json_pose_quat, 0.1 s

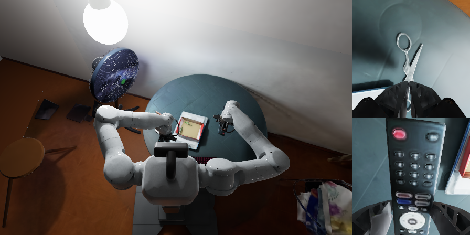R 419 -323 156, 25 -7 -97, 26 97 0, 47. L 321 45 45, -1 -1 -100, 43 90 -1, 0. Camera -191 -12 1305, 48 0 -88, 3 -100 2
{"right": {"position": [0.419, -0.323, 0.156], "rotation": [0.130, 0.129, 0.983, -0.017], "gripper": 0.047}, "left": {"position": [0.321, 0.045, 0.045], "rotation": [0.003, -0.223, -0.975, 0.003], "gripper": 0.000}}

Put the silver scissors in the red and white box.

{"right": {"gripper": 0.001}, "left": {"position": [0.321, 0.044, 0.045], "rotation": [0.002, -0.224, -0.975, 0.004]}}
